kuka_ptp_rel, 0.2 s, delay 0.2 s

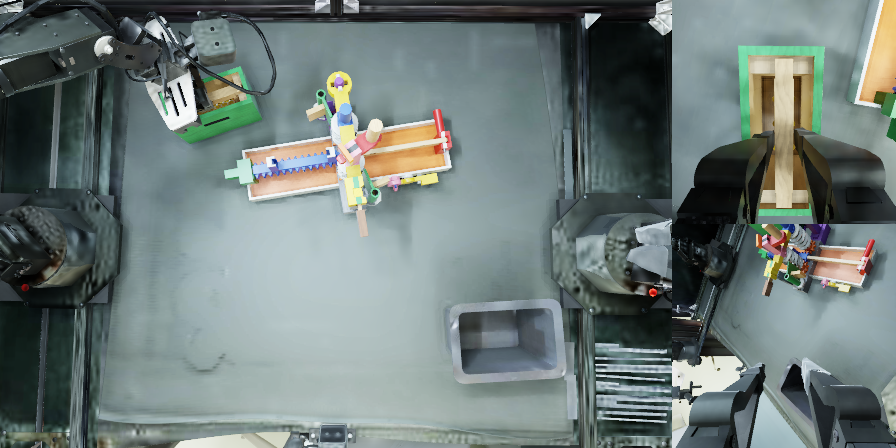R joints -13 -63 31 9 78 -126, 6 -296 334, -1 68 -73, 44 -66 -61, 32. L joints 45 -3 31 -9 47 30, 237 207 89, 8 -25 -96, -94 -34 1, 15. Camera -5 -7 717, 7 1 -100, 1 -100 0

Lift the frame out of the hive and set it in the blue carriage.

L: PTP_REL {A1 -0.02, A2 -1.25, A3 -1.58, A4 0.37, A5 2.84, A6 -0.60}
L: GRIP(11.7)
